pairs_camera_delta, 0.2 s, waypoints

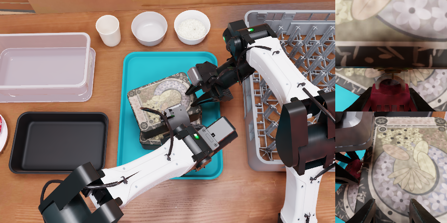R 65 -36 822, -75 50 45, -37 -86 34, 32. L 24 67 842, -19 -14 97, 93 -35 13, 31. Camera 911, -2 -36 -93

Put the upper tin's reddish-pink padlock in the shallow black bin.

R: position x=+13 y=+14 z=+23 rotation rx=-1.2 ry=+4.8 rz=-2.8 grip=-1 | L: position x=+9 y=+8 z=-5 rotation rx=-12.4 ry=+6.5 rz=-0.1 grip=-13
